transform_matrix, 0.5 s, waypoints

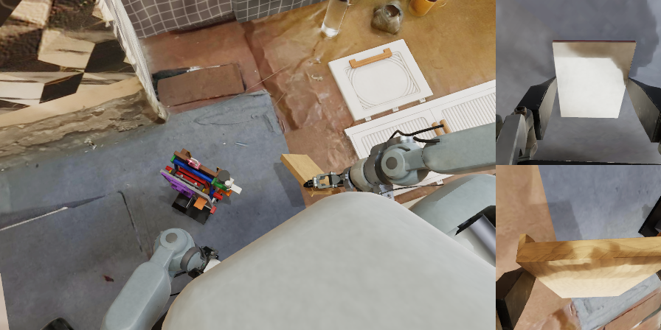R 210 -279 169, 30 38 -87, 34 81 47, 95. L 181 97 11, -21 -11 -97, 48 -88 0, 59. Camera 98 18 1202, 25 -15 -96, -52 -85 0
right matrix: -0.891 0.340 0.300 0.210 0.439 0.813 0.382 -0.279 -0.114 0.472 -0.874 0.169; gripper: 0.095
left matrix: 0.852 0.480 -0.210 0.181 0.467 -0.877 -0.112 0.097 -0.238 -0.003 -0.971 0.011; gripper: 0.059

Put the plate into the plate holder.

right matrix: -0.786 0.593 0.174 0.201 0.586 0.627 0.513 -0.223 0.195 0.505 -0.841 0.180; gripper: 0.083
left matrix: 0.852 0.480 -0.211 0.179 0.467 -0.877 -0.111 0.096 -0.238 -0.004 -0.971 0.023; gripper: 0.048
